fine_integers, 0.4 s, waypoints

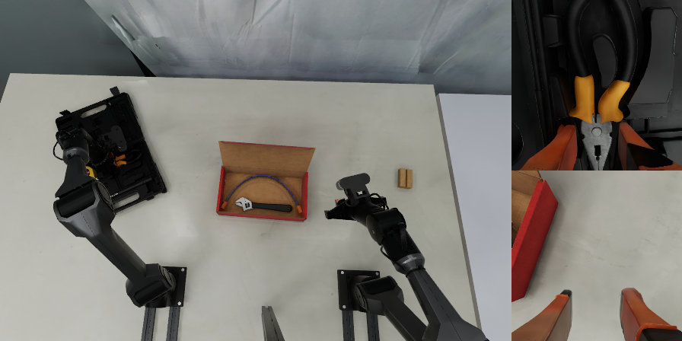R 238 -232 139, 39 10 -91, 26 -97 0, 36. L 384 516 31, -2 -1 -100, -89 -45 3, 32. Camera 60 22 971, 31 0 -95, 2 -100 0
23782,-23249,13853,-29960,-3886,-6371,3602,38362,51626,3101,26530,-16396,-203,3169

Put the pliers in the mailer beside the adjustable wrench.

23786,-23253,13845,-29948,-3862,-6381,3600,38102,51746,2667,26550,-16236,-207,0
